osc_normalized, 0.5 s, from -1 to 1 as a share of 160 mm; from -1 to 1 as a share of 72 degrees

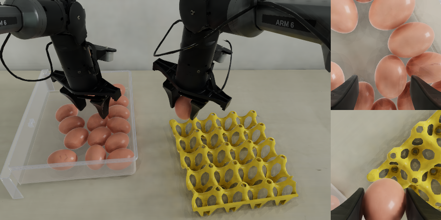R 433 -45 102, 15 8 -99, -59 -79 -15, 43. L 471 160 67, 8 -5 -100, -43 -90 1, 55. Camera 14 3 457, 75 -1 -66, -1 -100 1

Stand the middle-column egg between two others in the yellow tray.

[-0.003, -0.001, -0.146, -0.012, 0.021, -0.002, 0.25, 0.007, 0.000, -0.171, 0.003, 0.004, -0.002, -0.12]
